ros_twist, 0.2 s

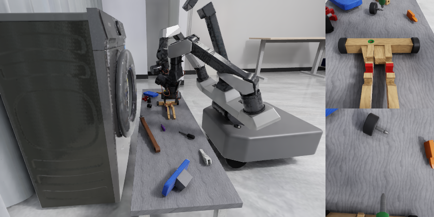R 254 -224 406, -14 -4 -99, -99 -7 14, 10. L 264 -43 375, -5 -63 -78, -100 7 1, 55. Camera 451 1023 770, -12 -92 -37, -99 13 -1

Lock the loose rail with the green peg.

right_twist: {linear: {x: 0.032, y: 0.073, z: -0.011}, angular: {x: 1.32, y: 0.08, z: -0.43}}
right_gripper: {position: 0.000}
left_twist: {linear: {x: -0.006, y: -0.009, z: 0.002}, angular: {x: 0.00, y: 0.00, z: 0.00}}
left_gripper: {position: 0.057}
